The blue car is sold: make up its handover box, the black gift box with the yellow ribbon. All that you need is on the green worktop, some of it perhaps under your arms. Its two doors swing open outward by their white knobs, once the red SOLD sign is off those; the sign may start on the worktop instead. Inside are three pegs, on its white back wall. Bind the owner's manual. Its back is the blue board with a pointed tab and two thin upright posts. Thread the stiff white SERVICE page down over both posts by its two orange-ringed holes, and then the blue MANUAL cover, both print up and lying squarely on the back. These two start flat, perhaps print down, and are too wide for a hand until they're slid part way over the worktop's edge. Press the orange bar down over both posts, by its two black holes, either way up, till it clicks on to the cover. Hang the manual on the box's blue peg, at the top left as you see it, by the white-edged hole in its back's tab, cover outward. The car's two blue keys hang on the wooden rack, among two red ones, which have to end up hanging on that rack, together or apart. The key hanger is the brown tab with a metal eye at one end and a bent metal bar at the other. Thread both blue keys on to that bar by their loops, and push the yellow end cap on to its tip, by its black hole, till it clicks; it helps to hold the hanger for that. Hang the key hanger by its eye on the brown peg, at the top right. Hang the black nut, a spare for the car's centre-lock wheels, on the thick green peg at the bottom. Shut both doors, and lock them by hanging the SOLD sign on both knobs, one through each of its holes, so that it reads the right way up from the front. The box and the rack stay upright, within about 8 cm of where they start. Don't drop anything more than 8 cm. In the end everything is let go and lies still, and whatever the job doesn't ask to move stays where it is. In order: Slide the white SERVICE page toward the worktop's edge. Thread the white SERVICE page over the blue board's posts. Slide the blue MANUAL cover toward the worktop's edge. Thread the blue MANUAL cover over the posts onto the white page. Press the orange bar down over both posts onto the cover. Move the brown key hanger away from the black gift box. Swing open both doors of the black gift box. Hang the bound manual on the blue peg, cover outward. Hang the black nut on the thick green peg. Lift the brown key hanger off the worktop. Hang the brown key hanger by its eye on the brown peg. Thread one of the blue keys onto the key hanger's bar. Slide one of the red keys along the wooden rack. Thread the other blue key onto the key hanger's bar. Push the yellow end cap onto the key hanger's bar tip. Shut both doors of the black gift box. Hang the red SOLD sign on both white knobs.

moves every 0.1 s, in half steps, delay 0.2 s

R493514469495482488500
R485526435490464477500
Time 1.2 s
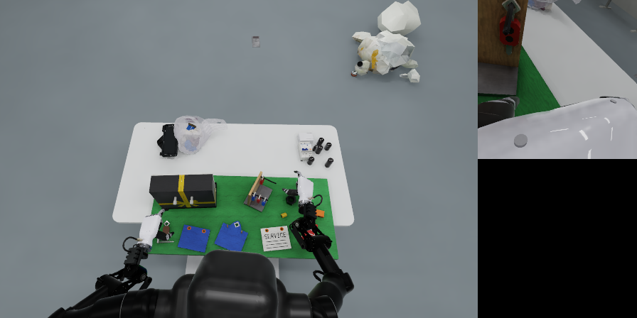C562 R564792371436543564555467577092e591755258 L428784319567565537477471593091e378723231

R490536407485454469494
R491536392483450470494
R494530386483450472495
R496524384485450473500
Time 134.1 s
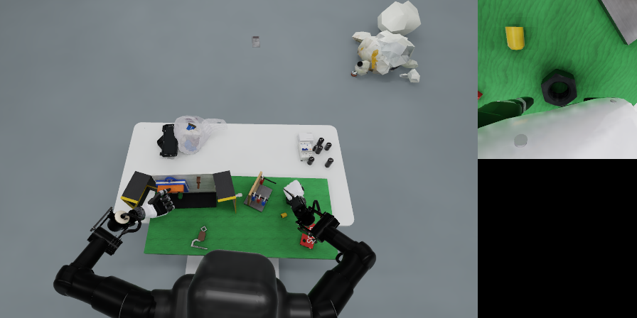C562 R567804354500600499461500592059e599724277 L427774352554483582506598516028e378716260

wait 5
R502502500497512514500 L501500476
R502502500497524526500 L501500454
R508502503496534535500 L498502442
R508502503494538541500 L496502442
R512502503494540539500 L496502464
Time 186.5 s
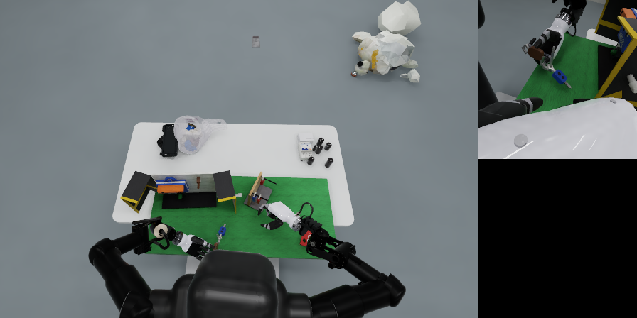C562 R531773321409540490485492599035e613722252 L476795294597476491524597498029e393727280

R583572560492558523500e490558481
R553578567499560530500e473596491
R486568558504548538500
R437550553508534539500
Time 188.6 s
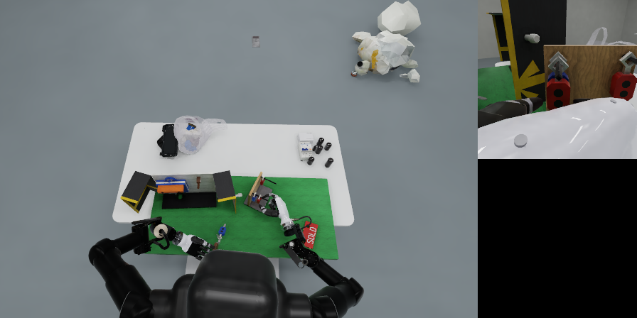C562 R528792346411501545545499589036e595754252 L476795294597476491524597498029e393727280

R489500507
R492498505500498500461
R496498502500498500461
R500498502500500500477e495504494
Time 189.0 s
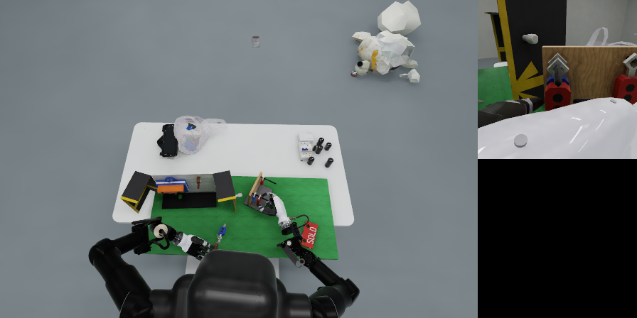C562 R526792347411501545545500589027e593756252 L476795294597476491524597498029e393727280

R502498502500500500477e495506494
R502500500500500502477
R500502500
R500508500
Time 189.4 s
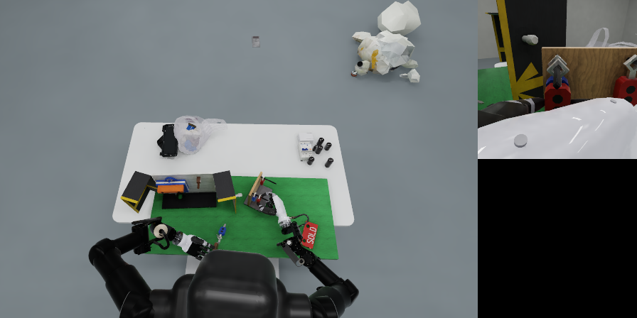C562 R526792347411500545545500589027e592757252 L476795294597476491524597498029e393727280

R500506500
R502504500
R504504500
R504504500
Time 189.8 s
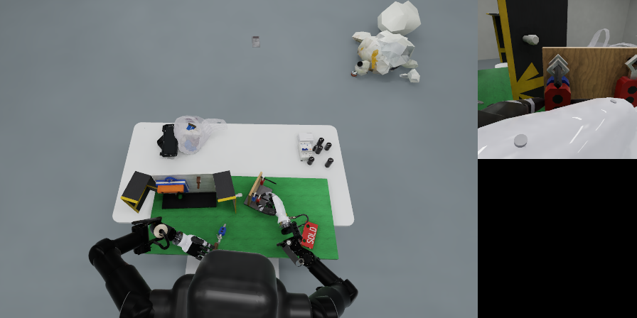C562 R526792347410500544544500590027e592757252 L476795294597476491524597498029e393727280

R502504500
R502504500
R502504500
R502504500
R502504500
R502504500
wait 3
R504496500
R506490497
R514490495
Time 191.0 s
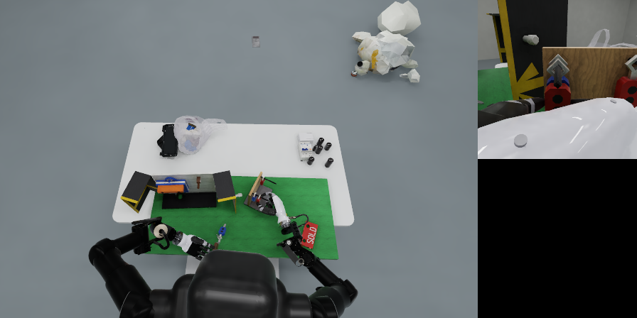C562 R526792347410500544544500590027e592757251 L476795294597476491524597498029e393727280

R517492492
R515492492
R508494495e500504484
R508494497e498506484
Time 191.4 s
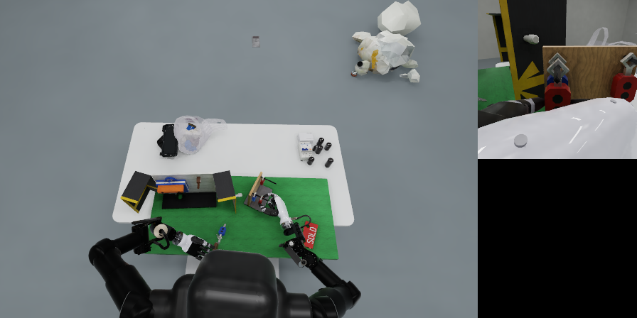C562 R529792346411501545545501589027e593756250 L476795294597476491524597498029e393727280

R508494495
R512494495
R514494495
R508492497
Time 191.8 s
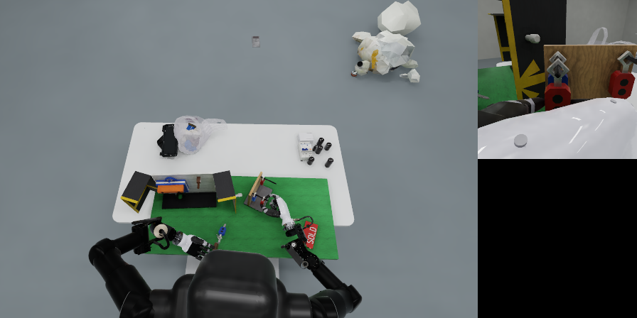C562 R531792345411500545545501589027e594756247 L476795294597476491524597498029e393727280

R502492500
R500492502
R500492502
R498492502
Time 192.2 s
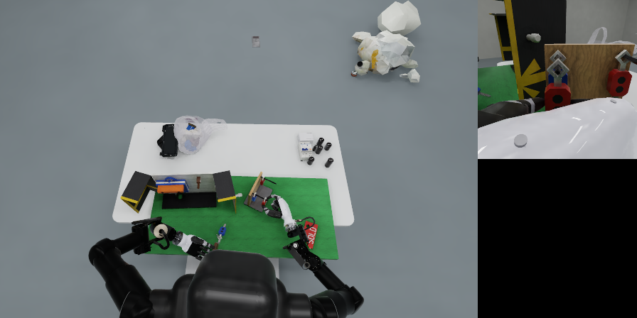C562 R533792344411501545545501589027e595756247 L476795294597476491524597498029e393727280

R498494500
R498496500
hold
R502498500
R506498497
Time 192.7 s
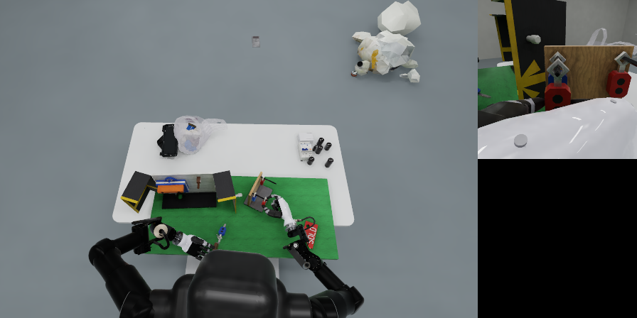C562 R532791344411500545545501589027e595756246 L476795294597476491524597498029e393727280

R513498493
R517500490
R517502490
R515500490
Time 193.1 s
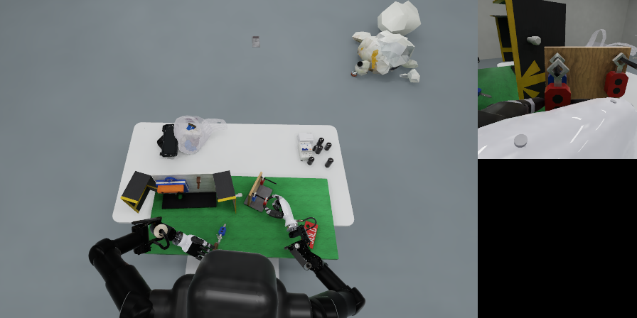C562 R535791343411500545545500589027e596755245 L476795294597476491524597498029e393727280

R511500491
R511502493
R511502493
R513502493
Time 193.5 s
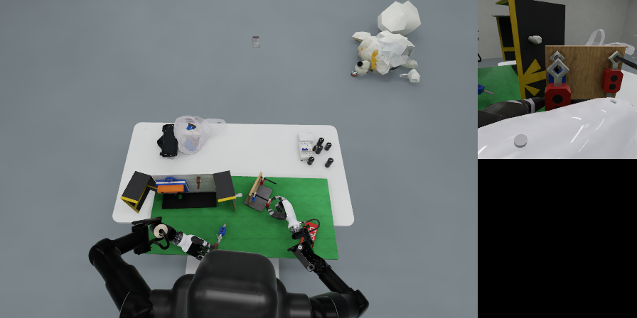C562 R537791342411500545545500589027e598754244 L476795294597476491524597498029e393727280

R508502495
hold
hold
hold
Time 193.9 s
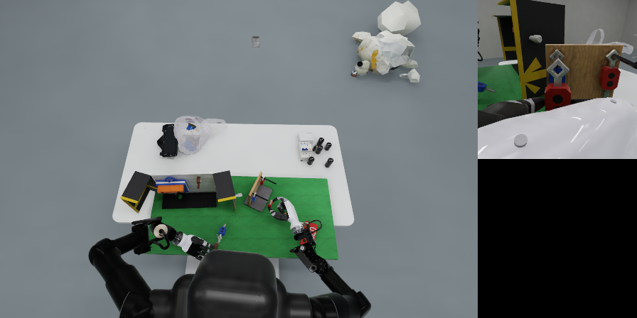C562 R539791341411500545545500589027e599753243 L476795294597476491524597498029e393727280

R522500516
R546500535
R544500534
R534500539
R531500547
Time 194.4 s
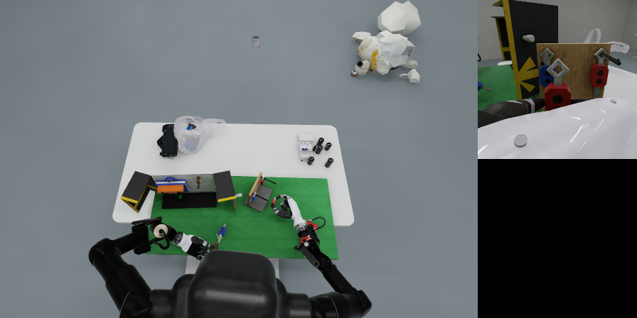C562 R545791346411500545545501589027e599752245 L476795294597476491524597498029e393727280

R524496540
R512496535
R504500536
R504498536
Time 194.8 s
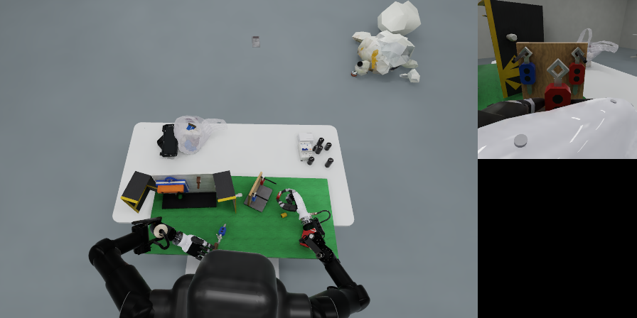C562 R550792353410500545545501590027e598752250 L476795294597476491524597498029e393727280

R501498528
R502500520
R496500515
R489500513
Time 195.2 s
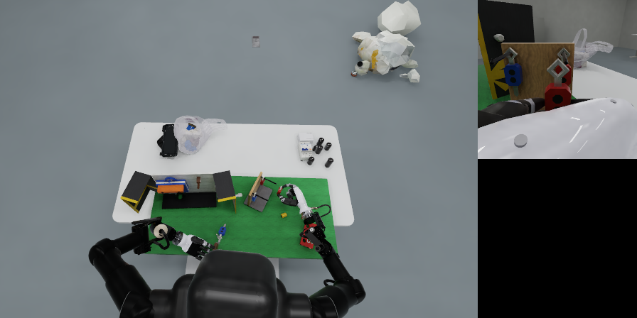C562 R551791359411500545545500589027e596752254 L476795294597476491524597498029e393727280

R485500512
R487502511
R487502511
R491502507
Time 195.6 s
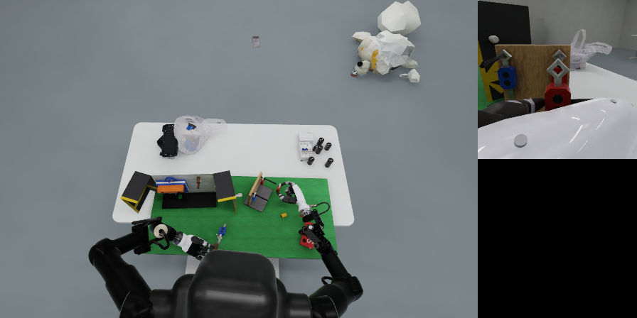C562 R549791361411500545545500589027e595753256 L476795294597476491524597498029e393727280

R494502503
hold
hold
hold
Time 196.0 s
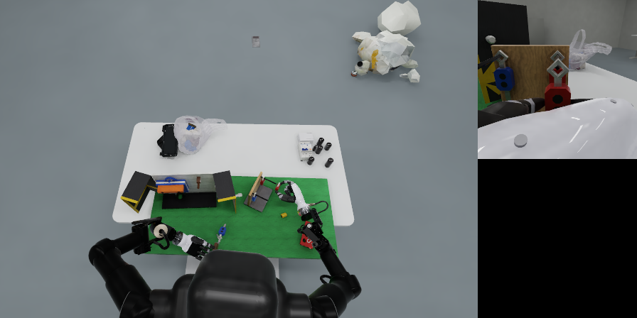C562 R549791362411500545545500589027e594753257 L476795294597476491524597498029e393727280

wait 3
R496502500
R492502501498498500490
R486500505
R483498510
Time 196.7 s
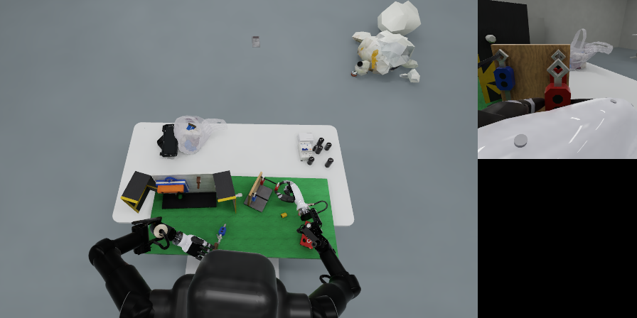C562 R547792362410500544544501590027e594753257 L476795294597476491524597498029e393727280

R481498510
R485500510
R489500507
R491502507
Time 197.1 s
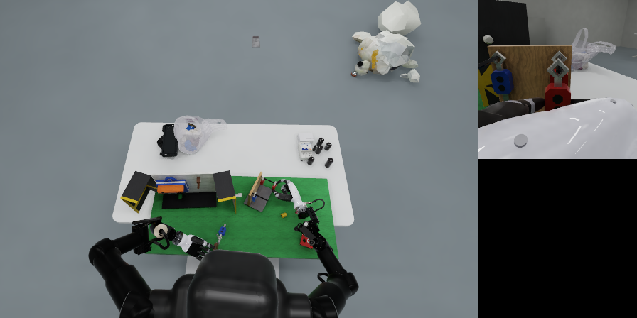C562 R544791364410500544544501590027e592754259 L476795294597476491524597498029e393727280

R489502507
R487504507
R492502505
hold
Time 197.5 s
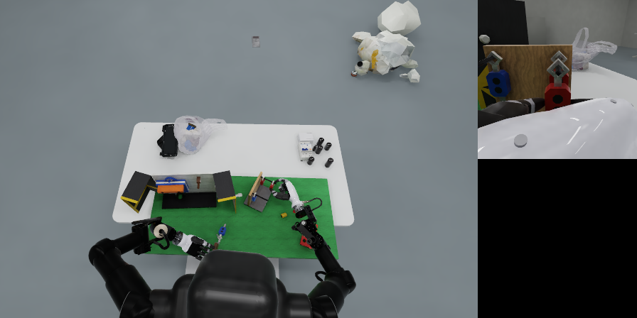C562 R542792365410500544544501590027e591754260 L476795294597476491524597498029e393727280

hold
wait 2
R500500500500500500519
R500500500500500500519
R500500500500500500515
